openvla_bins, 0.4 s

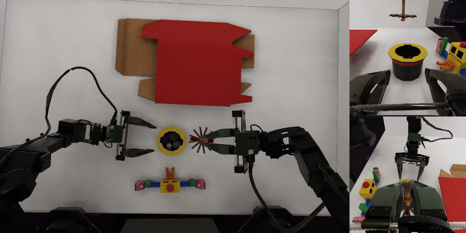R 82 62 655, -91 5 41, -2 -100 6, 6. L -73 69 803, 95 13 27, -11 99 -9, 65. Camera 854, 1 -7 -100

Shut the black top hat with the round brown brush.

128 128 128 128 128 128 0 132 129 134 128 128 127 254
